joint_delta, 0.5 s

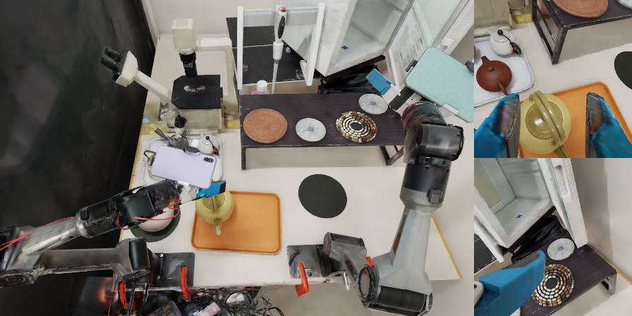R joints -14 53 -86 -11 59 165, 304 -394 439, 84 -38 -39, -50 -82 -28, 110. L joints -73 50 -54 31 62 79, 188 81 212, 59 -38 -72, -40 -90 15, 74. Camera -182 11 905, 54 -2 -84, -5 -100 -1

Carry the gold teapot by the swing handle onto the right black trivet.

R500500500500500500499 L436515566580498346501
